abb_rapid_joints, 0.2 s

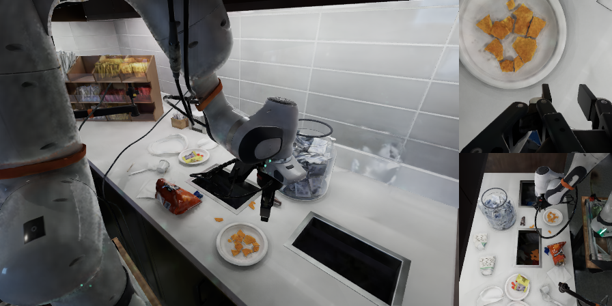R joints -10 3 1 -148 3 150 48, 434 -64 81, -3 3 -100, 87 50 -1, 35. Camera 16 -346 574, 60 62 -50, 72 -70 -1
MoveAbsJ [-10.1,3.5,1.4,-147.7,3.2,150.2,48.3], vmax, fine, tool0;
g_MoveTo 35.5;

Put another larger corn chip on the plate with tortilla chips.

MoveAbsJ [-7.2,-2.5,4.1,-155.0,1.3,153.2,52.6], vmax, fine, tool0;
g_MoveTo 35.8;
